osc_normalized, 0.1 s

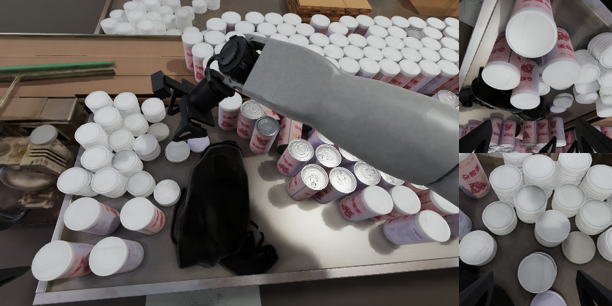R 544 24 149, -13 69 -71, 98 18 0, 73. L 294 227 220, 23 -33 -91, 83 56 0, 74. Camera 259 -60 550, 45 -9 -89, -8 -100 6

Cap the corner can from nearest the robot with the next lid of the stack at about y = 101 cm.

done
